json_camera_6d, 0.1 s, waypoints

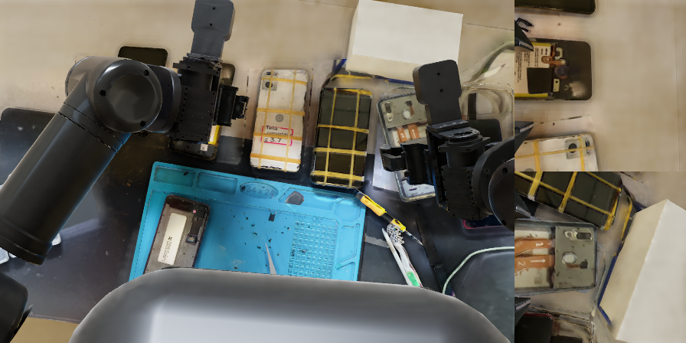R 233 -36 908, -3 -18 98, 98 -20 -1, 77. L -65 -105 927, 6 -10 99, 98 19 -4, 68. Camera 934, 0 -17 -98
{"right": {"position": [0.233, -0.036, 0.908], "rotation": [-0.198, -0.962, -0.187, 0.980, -0.201, -0.006], "gripper": 0.077}, "left": {"position": [-0.065, -0.105, 0.927], "rotation": [0.184, -0.976, -0.112, 0.981, 0.189, -0.039], "gripper": 0.068}}

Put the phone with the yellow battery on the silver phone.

{"right": {"position": [0.182, 0.020, 0.902], "rotation": [-0.085, -0.978, -0.189, 0.996, -0.086, 0.000], "gripper": 0.060}, "left": {"position": [-0.074, -0.106, 0.932], "rotation": [0.181, -0.978, -0.104, 0.982, 0.185, -0.032], "gripper": 0.084}}
